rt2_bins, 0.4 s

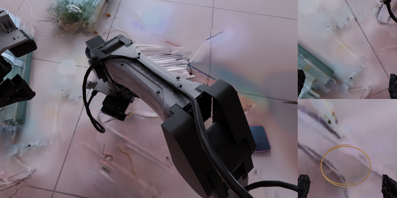R 353 47 30, -2 0 -100, 91 -42 -2, 80. L 336 259 219, 18 -19 -97, -72 -70 0, 93. Camera 122 -7 581, 42 -3 -91, -3 -100 2

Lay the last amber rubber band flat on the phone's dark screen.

0 128 128 120 128 128 128 39 128 128 128 128 128 127 0
